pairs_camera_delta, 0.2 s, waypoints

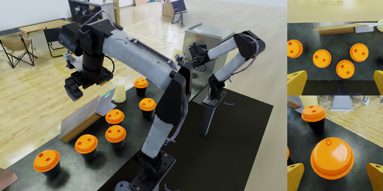R 191 -148 1104, -90 36 25, -3 -61 79, 94. L -193 -22 609, -33 52 79, 64 -49 59, 94. Camera 663, 0 -79 -61

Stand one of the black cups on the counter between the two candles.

R: position x=-7 y=+28 z=+18 rotation rx=-0.6 ry=-1.9 rz=-2.2
